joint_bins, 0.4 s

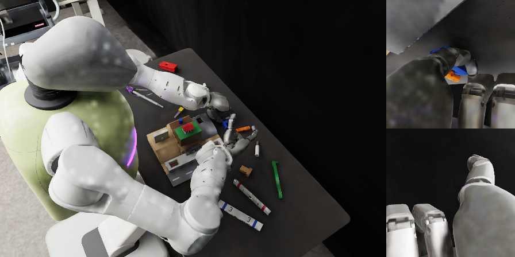R joints 63 -43 -4 86 8 -33 26, 568 -109 167, 60 79 10, -65 41 64, 95, tips -55 -39 202, -54 -149 200, -20 -74 103, 1 -77 96, 20 -84 87. L joints 67 -14 -2 44 -101 -3 -11, 612 26 9, 21 -26 -94, 98 1 22, 0, tips -37 89 190, -37 95 190, -20 74 102, 0 76 96, 18 82 86. Camera 68 -598 1023, 30 52 -80, 86 -50 0

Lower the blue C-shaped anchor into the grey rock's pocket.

128 128 128 128 128 128 128 255 128 128 128 128 128 128 128 128 128 128 128 128 128 128 128 128 128 128 132 128 128 124 1 128 128 128 128 128 128 128 128 128 128 128 128 128 128 128
